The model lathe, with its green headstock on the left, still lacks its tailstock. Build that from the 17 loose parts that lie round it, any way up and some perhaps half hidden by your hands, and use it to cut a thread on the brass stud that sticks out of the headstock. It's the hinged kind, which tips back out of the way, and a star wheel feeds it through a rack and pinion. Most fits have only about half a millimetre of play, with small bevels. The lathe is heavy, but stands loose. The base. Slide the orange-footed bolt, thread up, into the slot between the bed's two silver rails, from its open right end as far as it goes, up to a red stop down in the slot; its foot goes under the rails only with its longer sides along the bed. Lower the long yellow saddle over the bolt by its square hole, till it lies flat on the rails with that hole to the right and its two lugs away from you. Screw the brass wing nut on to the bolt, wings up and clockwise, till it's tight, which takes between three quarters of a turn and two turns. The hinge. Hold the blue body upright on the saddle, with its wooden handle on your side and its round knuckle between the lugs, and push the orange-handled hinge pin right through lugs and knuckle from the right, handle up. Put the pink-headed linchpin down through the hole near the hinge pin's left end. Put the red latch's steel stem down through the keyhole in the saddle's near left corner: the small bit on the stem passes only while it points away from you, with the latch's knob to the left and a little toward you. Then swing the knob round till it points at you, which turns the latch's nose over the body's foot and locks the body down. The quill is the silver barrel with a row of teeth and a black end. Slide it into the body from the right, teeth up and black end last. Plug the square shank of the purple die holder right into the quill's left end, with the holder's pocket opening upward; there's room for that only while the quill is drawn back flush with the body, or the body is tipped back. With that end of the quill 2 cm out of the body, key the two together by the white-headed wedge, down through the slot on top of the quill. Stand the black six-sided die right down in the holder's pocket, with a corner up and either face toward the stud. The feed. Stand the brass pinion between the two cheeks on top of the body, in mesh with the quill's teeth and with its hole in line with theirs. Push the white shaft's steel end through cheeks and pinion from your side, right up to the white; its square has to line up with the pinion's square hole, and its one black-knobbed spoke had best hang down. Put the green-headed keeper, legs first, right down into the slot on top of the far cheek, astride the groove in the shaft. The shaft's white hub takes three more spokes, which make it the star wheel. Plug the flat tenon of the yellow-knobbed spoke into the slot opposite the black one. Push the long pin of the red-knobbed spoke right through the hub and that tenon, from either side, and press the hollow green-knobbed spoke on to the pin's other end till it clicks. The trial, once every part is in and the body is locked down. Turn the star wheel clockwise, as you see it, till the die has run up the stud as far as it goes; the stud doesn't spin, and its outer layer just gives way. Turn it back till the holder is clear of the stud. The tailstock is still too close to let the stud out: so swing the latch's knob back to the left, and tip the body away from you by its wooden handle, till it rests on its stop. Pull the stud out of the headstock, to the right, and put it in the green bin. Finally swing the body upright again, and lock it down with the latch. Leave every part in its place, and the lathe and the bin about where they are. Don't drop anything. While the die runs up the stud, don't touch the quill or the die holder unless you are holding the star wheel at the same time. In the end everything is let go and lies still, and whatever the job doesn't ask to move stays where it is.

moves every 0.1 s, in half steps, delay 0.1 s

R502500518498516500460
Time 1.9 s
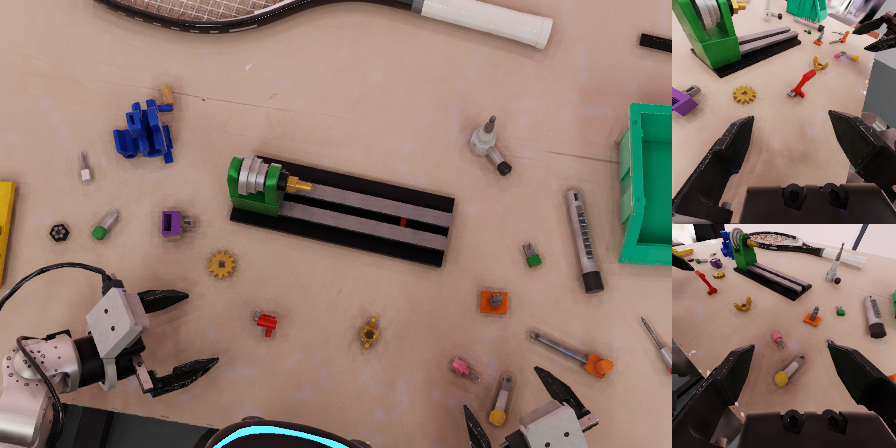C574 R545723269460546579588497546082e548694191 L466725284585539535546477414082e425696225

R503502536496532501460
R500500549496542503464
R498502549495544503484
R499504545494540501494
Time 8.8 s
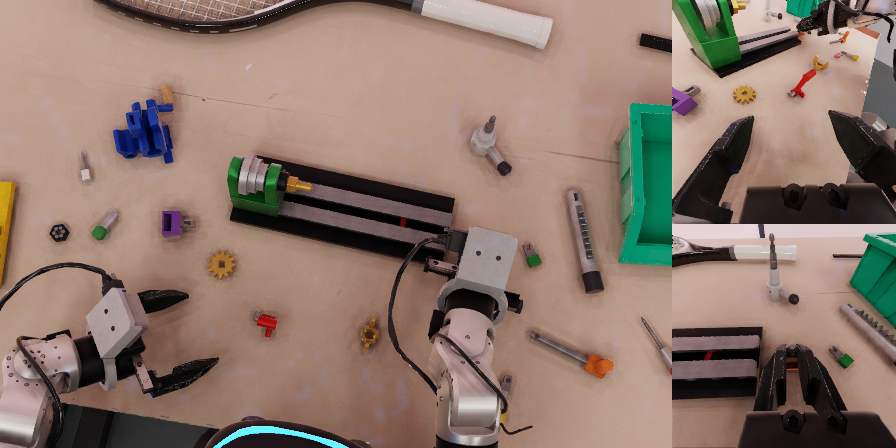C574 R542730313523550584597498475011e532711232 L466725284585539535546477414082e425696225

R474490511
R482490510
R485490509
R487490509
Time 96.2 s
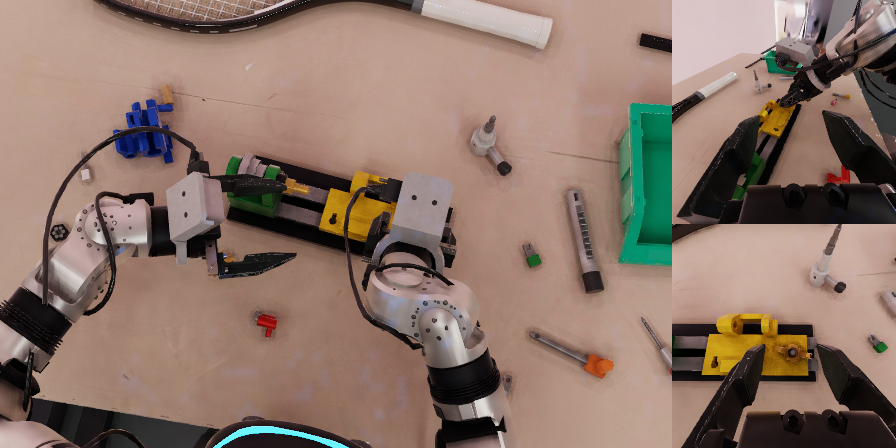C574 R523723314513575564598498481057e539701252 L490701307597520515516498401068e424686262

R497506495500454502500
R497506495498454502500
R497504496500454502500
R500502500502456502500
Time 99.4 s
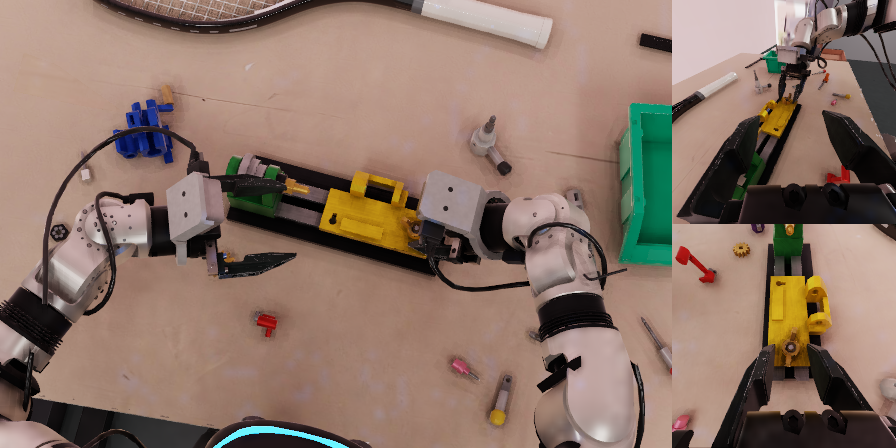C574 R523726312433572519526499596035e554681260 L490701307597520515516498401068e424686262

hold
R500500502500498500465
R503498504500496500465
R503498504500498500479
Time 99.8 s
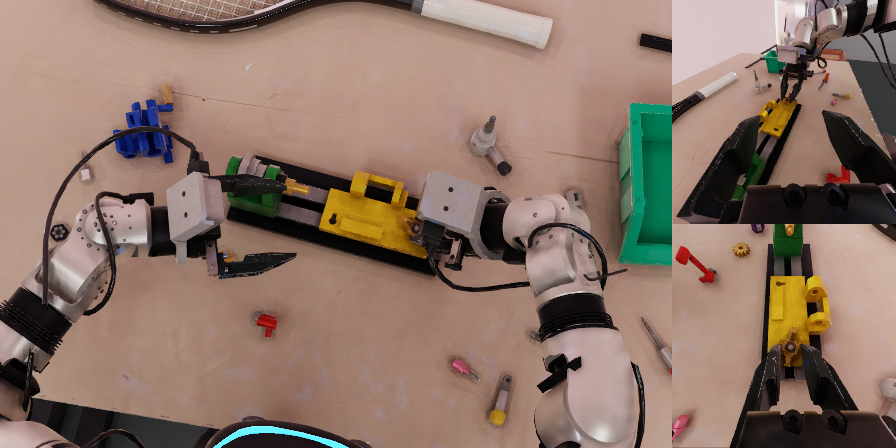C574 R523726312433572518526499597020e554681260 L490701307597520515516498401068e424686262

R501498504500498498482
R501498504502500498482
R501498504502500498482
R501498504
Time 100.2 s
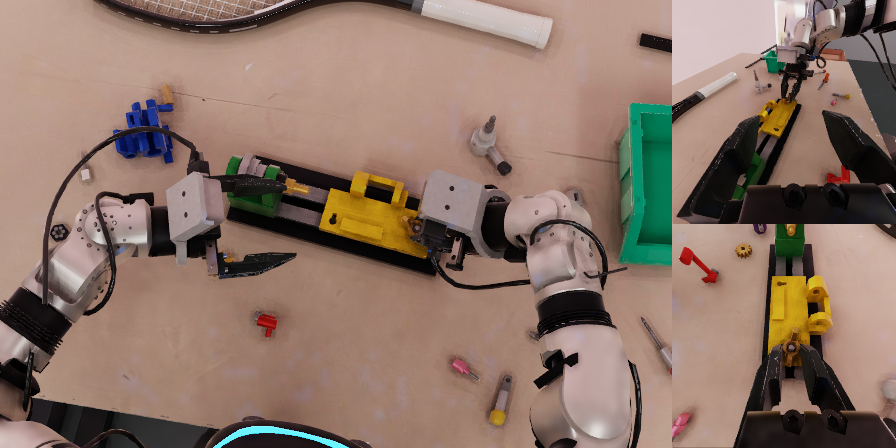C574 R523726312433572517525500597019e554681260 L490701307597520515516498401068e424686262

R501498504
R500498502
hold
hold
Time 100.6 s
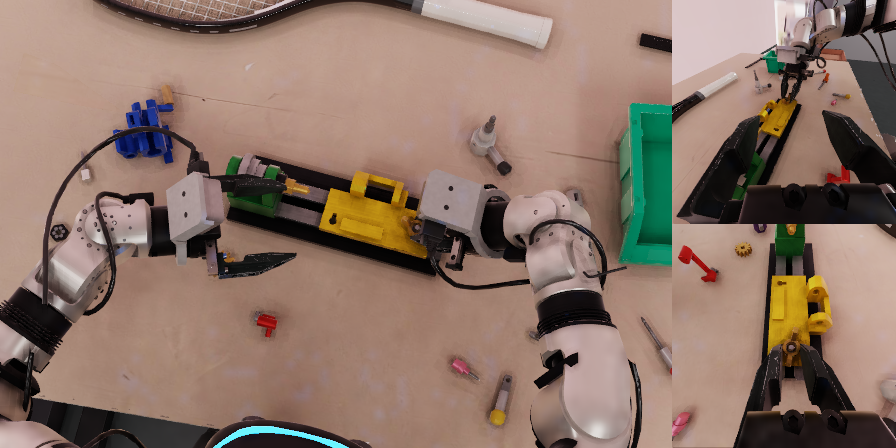C574 R523726312433572517525500597019e554680260 L490701307597520515516498401068e424686262

hold
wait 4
R498500500506498511490
R491500498513496522490
R491498498510498520490
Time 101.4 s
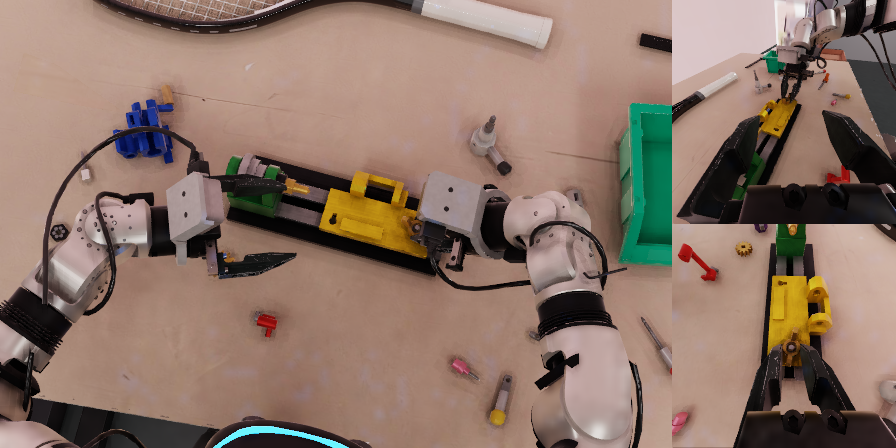C574 R523726312430569519523497597019e554681260 L490701307597520515516498401068e424686262

R492500500505500513490
R494500499
R494500499
R491500498
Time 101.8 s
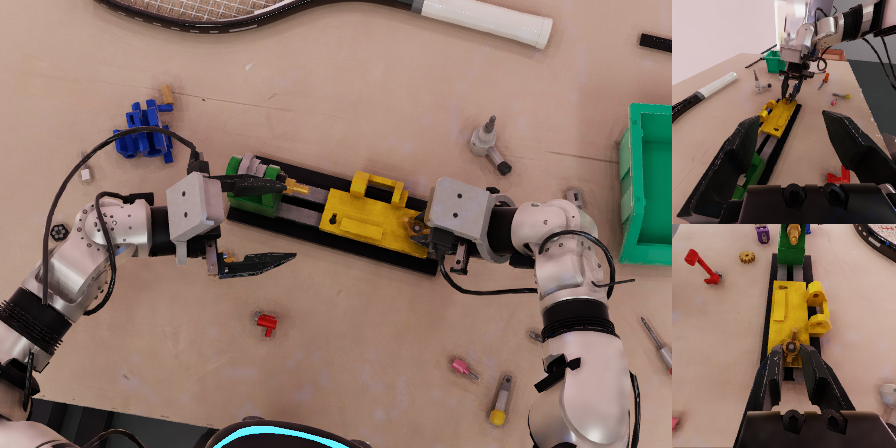C574 R523726312428566520523496597019e554682259 L490701307597520515516498401068e424686262

R494502499
R494502499
R494500499
R494500499500516502490
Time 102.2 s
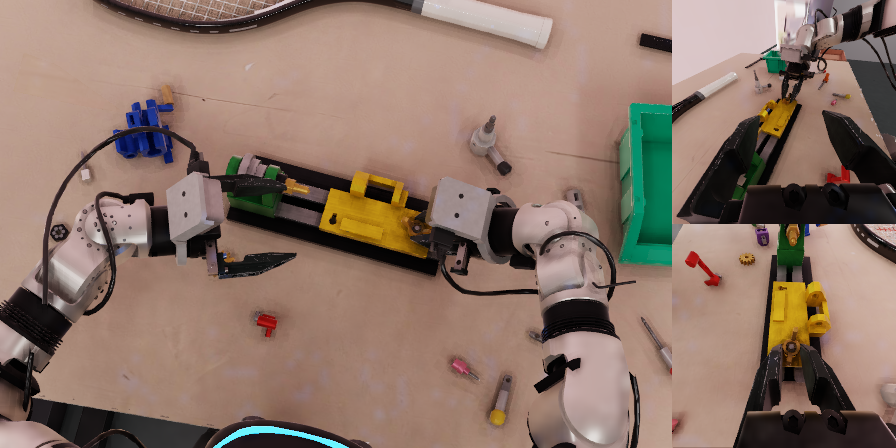C574 R523726312427565520524496597019e554683259 L490701307597520515516498401068e424686262

R494500499500532502490
R494500499500544500490
R494500499498546500490
R492500500498546500490
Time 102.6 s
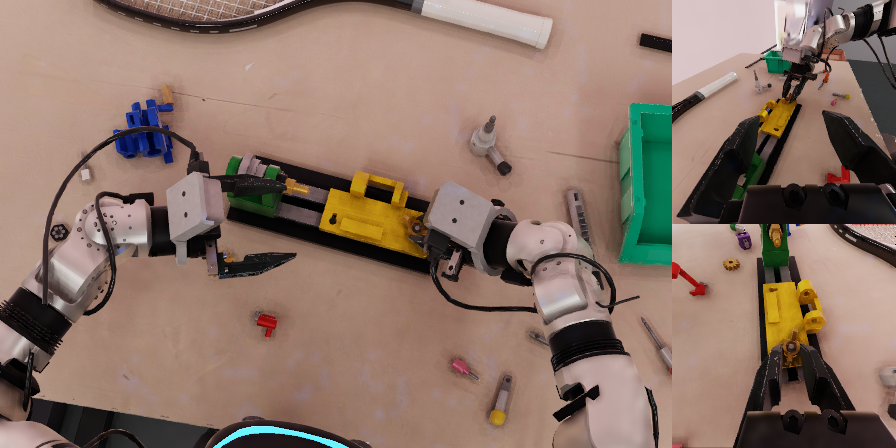C574 R523726312432565534542496591019e559683253 L490701307597520515516498401068e424686262

R492500500498546502490
R492500500496546503490
R494498499497546505490
R495496497497546505490
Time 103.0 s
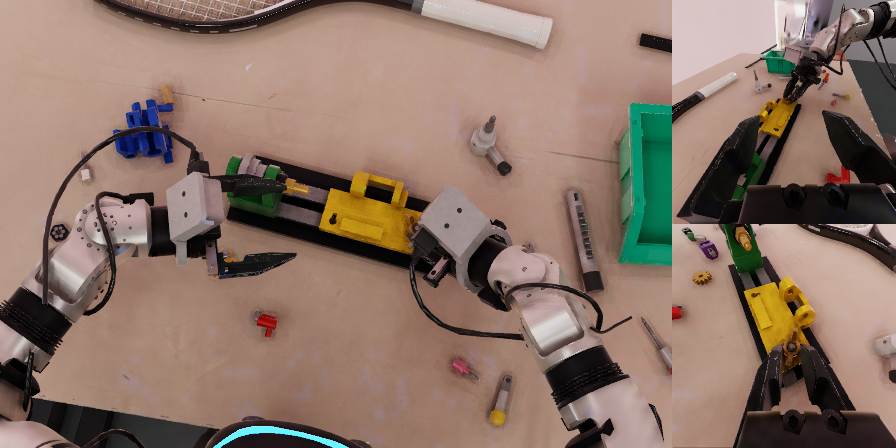C574 R523726313446565554569498573019e562685248 L490701307597520515516498401068e424686262

R497494495498544502490
R497494495498544502490
R495496497498542502490e479540488
R492498502499542504490
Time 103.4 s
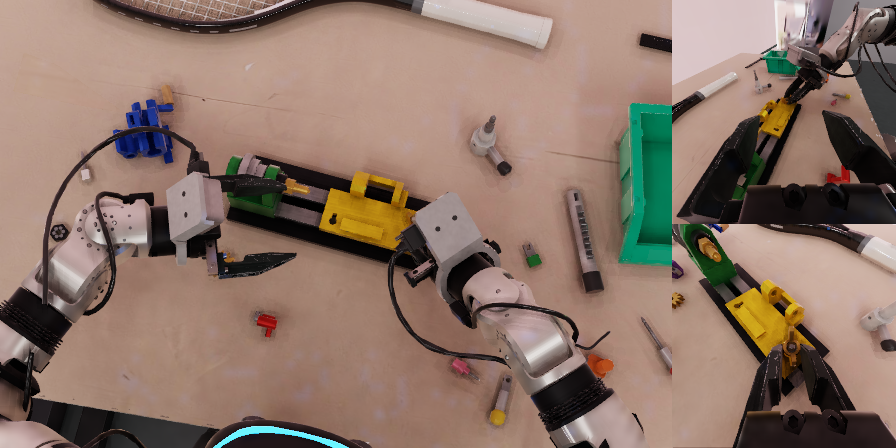C574 R523726313461565566585498553019e562689245 L490701307597520515516498401068e424686262

R493498504498542502490
R494498501500544502490
R497496496500544502490
R497492495501544504490
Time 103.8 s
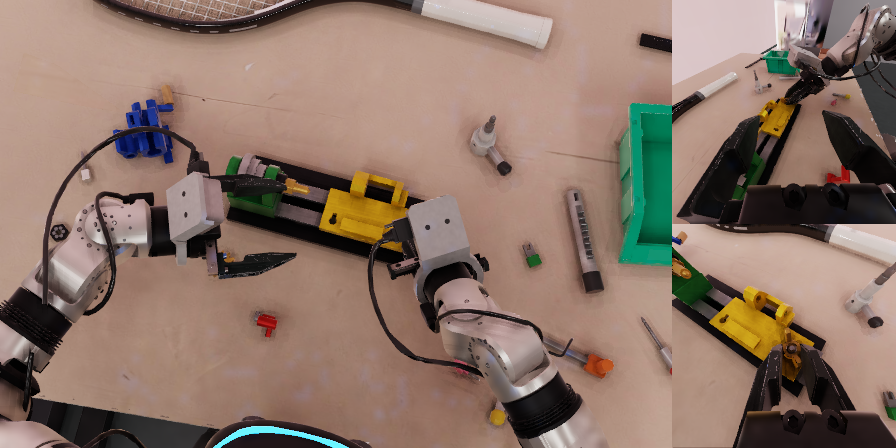C574 R523726313481565573596498527019e556696245 L490701307597520515516498401068e424686262

R493492493499542504490
R500500500500500500490
R500500500500500500490
hold
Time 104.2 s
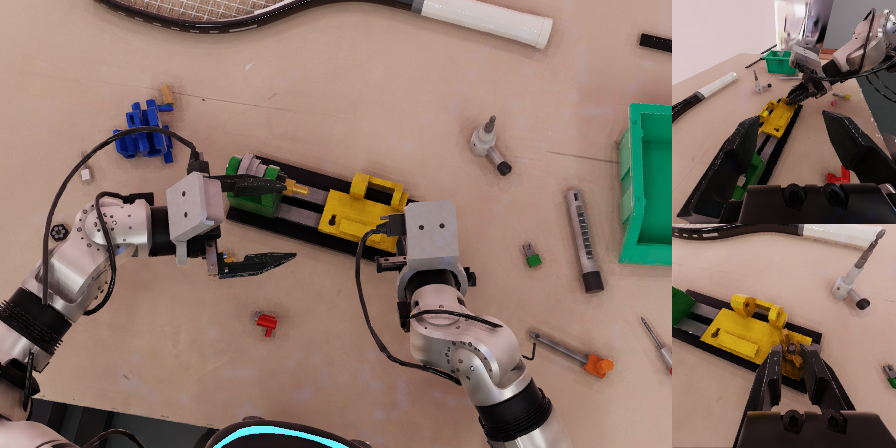C574 R523726313492566575599500511019e550701245 L490701307597520515516498401068e424686262

R500498498502506498490
R498498498
hold
hold
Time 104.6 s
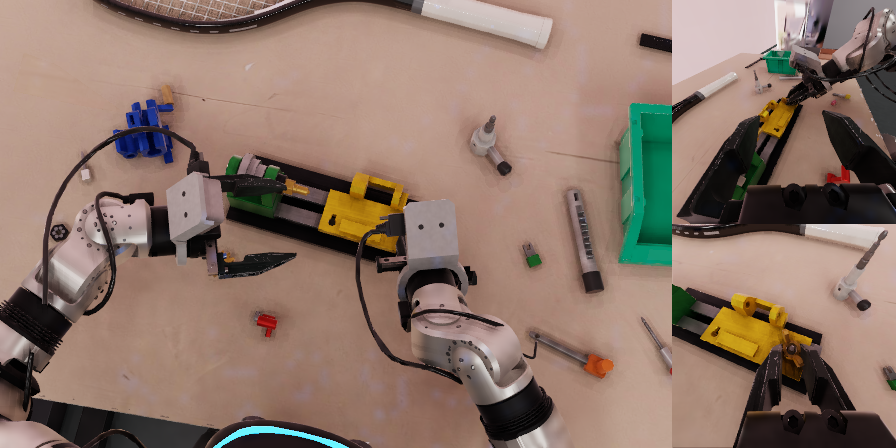C574 R523726313493566574599499510019e550700245 L490701307597520515516498401068e424686262

R498498498502506502490
R496498499502512502490
R498498498500516500490
R500500500500500500490
R500500500500500500490
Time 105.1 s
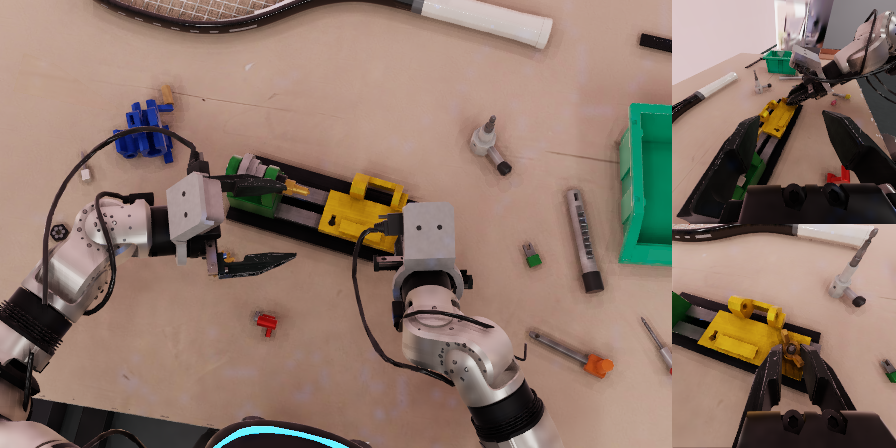C574 R523726313498566575600499503020e549702244 L490701307597520515516498401068e424686262

hold
hold
hold
hold
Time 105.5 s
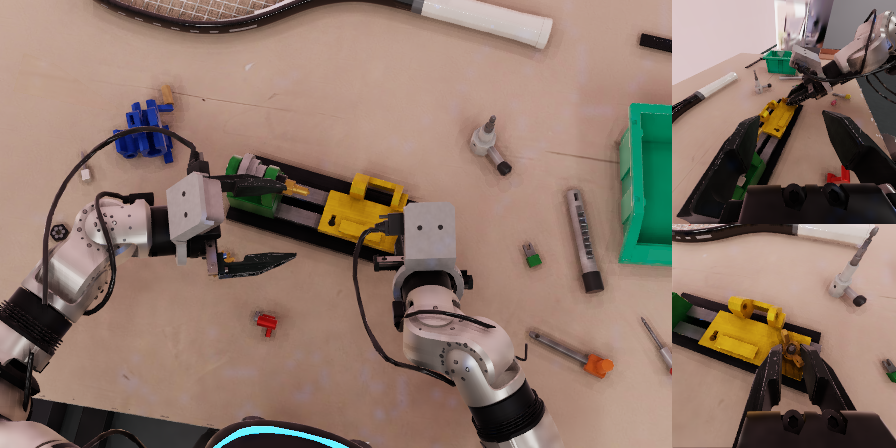C574 R523726313497566575600500504019e549702244 L490701307597520515516498401068e424686262

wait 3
R498500500500500500514
R498500500500500500510
R498500500500498500508
hold
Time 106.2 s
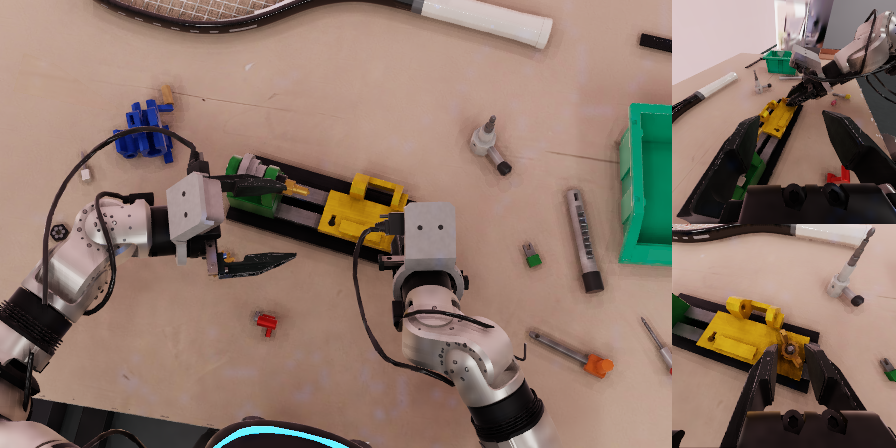C574 R524726313498566575600499503029e549702244 L490701307597520515516498401068e424686262

hold
hold
hold
hold
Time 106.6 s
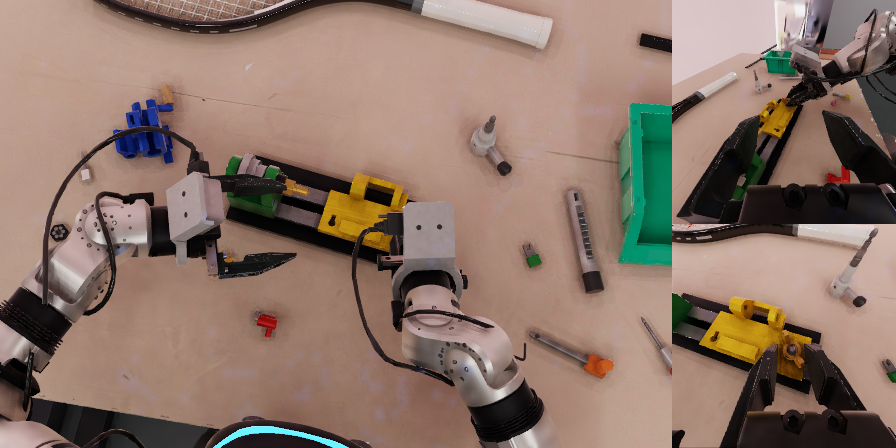C574 R523726313497566575600500504029e549702245 L490701307597520515516498401068e424686261

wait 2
R501490496 L486504511495486503486
R502480489 L474508522489472508486
R500460482 L465508529487462509492
R495448476 L467506529487460509500
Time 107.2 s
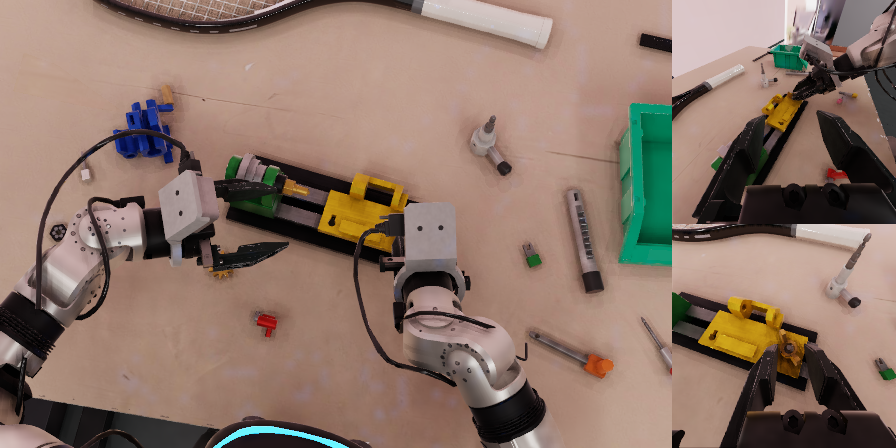C574 R524724312499566575600498504029e549701244 L487703309594524524525495403056e423685260

R495450475505494505500 L465506529487458507500
R493454473509488506500 L465504529487458507500
R494472473520478506500 L465504529487460507500
R493484473524470507500 L465506529487460509500
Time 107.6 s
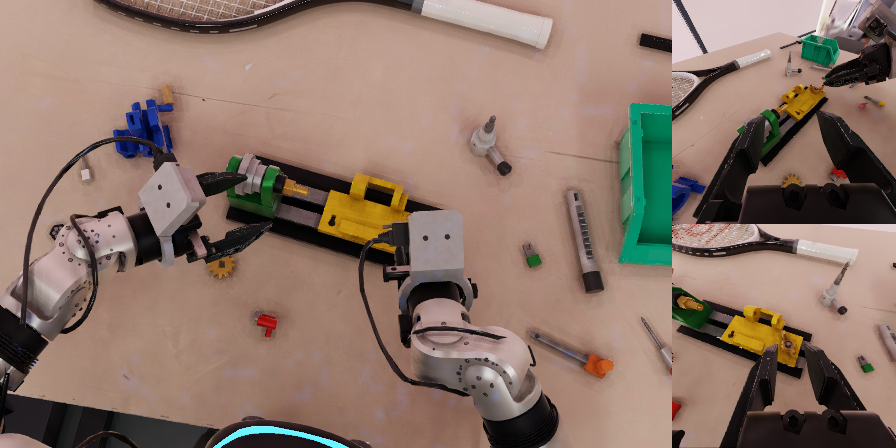C574 R523716307492563578599500510029e552701241 L481705315583532546552490415055e420682257

R496488478532468508500 L463508528485458509500
R493484483535466509500 L463508528485458509500
R490486482535466509500 L461508528485458509500
R490484482536466509500 L461510528485458509500
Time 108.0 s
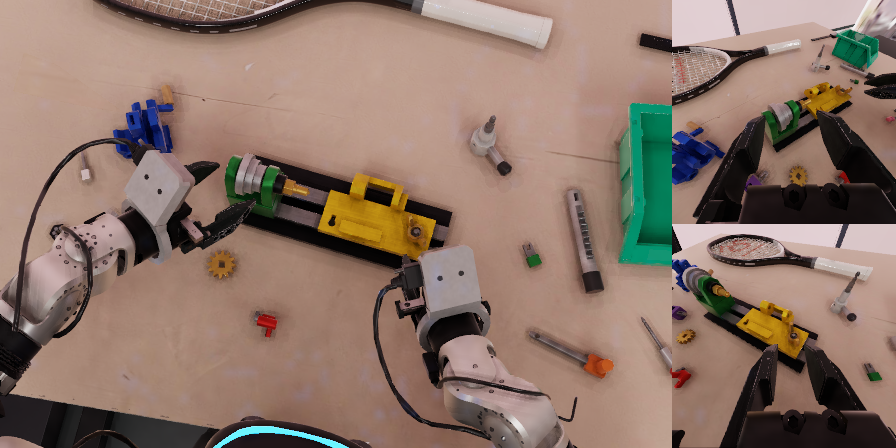C574 R524716302474549583596501529029e559699229 L474706320567541562572487431055e419680257

R490484482536466509500 L461508528487458509500
R492486481536466507500 L460508526487460509500
R498490488523478504500 L462508526487460509500
R501494494513490502500 L460510526485458509500
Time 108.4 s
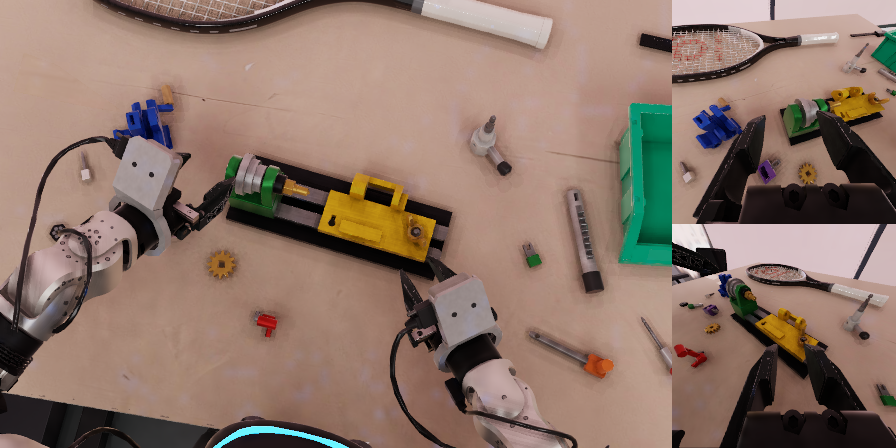C574 R522715299457533584589499545029e562697221 L468708325550548572585488449055e420680258

R500498498 L458512527485458509500
R504502497 L456514525484458509500
R504504497 L456516525484458509500
R504504497 L458518523484458509500
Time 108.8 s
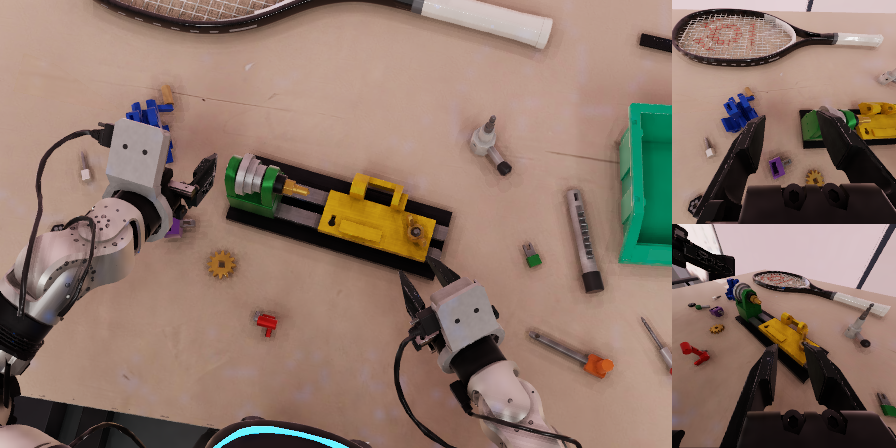C574 R522714299455530584588498548029e562697220 L461708331526556579597490476055e423682262

R504502497 L458520523484458509500
L458518523484458511500
L470514514487472509500
L471514510489476506500
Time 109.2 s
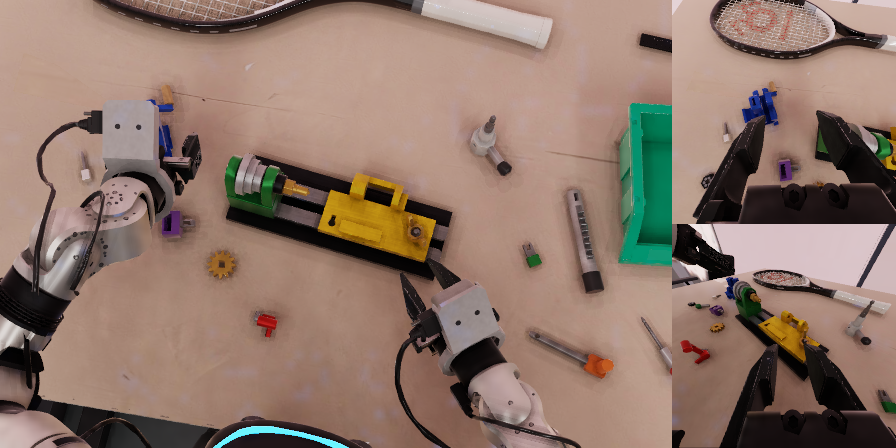C574 R522714299455530584588498548029e562697220 L455710335504563578600494499055e427684266

L473512509491476506500e524518516
L476510515491474506500e528520519
L482504512495482505500
L474498511498484509500
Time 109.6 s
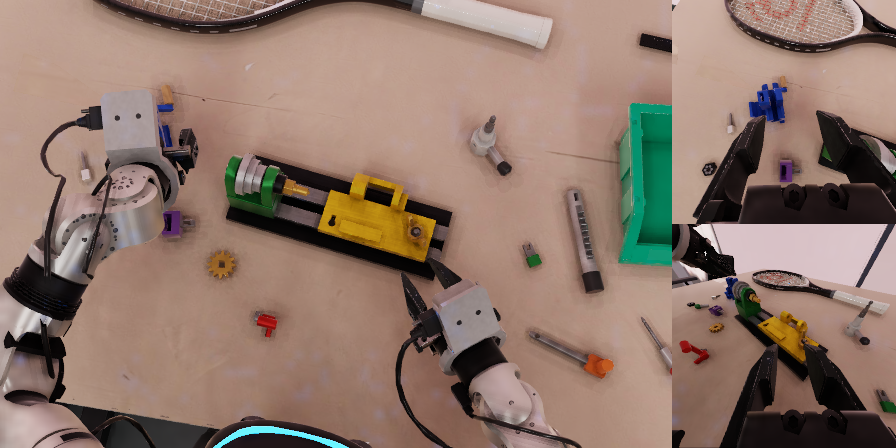C574 R522714299455530584588498548029e562697220 L453713337494567574599496512055e430686269

L480500510497486507500
L482500512497484507500
L482502512495484507500
L482504510495484507500
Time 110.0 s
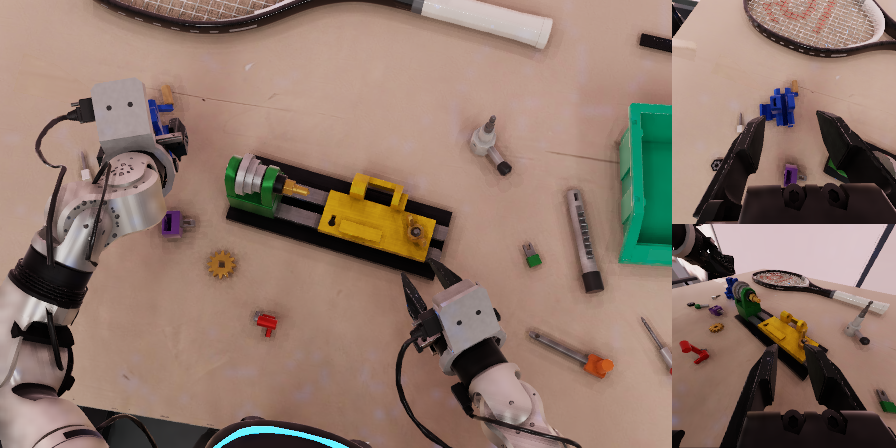C574 R522714299455530584588498548029e562697219 L450713338487568572598498520055e432686271

L487502509497488505500e520510510
L493502504499494504500e515512505
L495498503
L490494502
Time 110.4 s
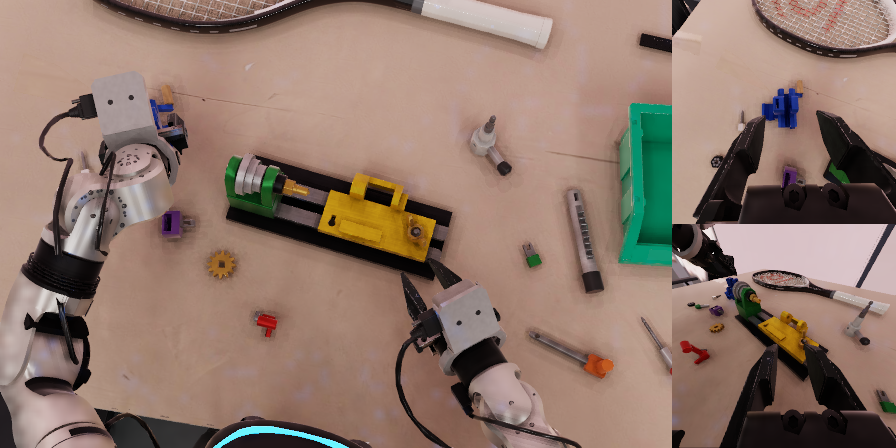C574 R522714299455530584588498548029e562697219 L449713339482570569597500525055e435687272

L496498503
hold
hold
hold
